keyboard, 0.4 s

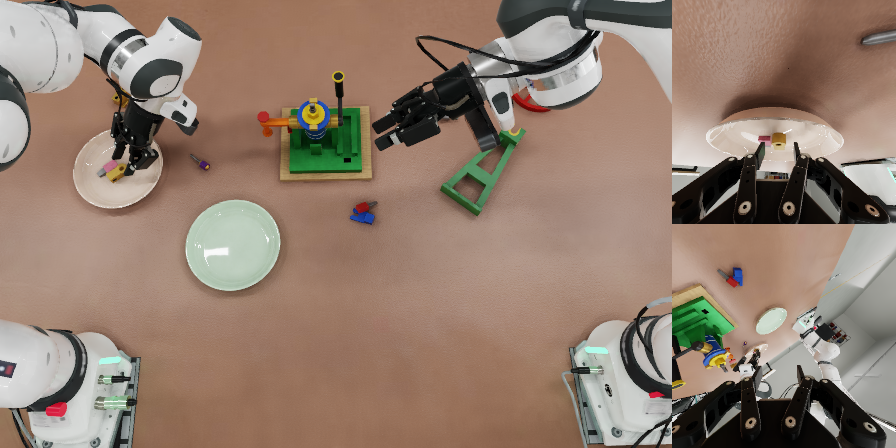R 60 757 420, -86 41 -31, 2 -57 -82, 60. L -490 1005 492, -55 70 -45, 63 0 -78, 49. Camera 1039, -2 94 33, 100 2 0

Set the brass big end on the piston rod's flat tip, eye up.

R> x1
